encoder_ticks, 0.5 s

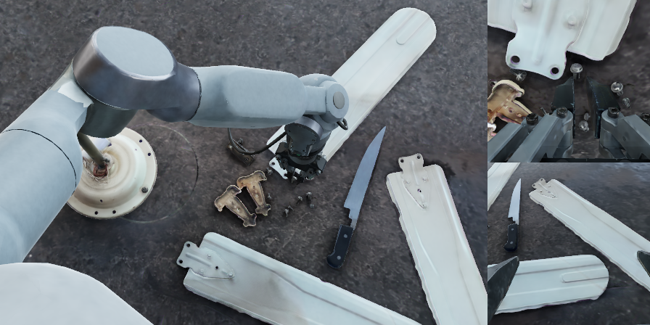R joints -114 72 27 122 12 -14 2, 289 -200 208, 79 15 -60, 16 -99 -3, 101. L joints 5 -72 73 -45 -147 34 -46, 486 141 20, -9 -2 -100, 25 -97 0, 11. Camera 111 -15 1172, 28 21 -94, 60 -80 0
747,2864,2354,3434,2187,1889,2074,101,2111,1228,2874,1533,381,2436,1524,11

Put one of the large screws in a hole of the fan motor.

747,2864,2354,3434,2187,1889,2074,101,2118,1217,2877,1557,388,2442,1537,10
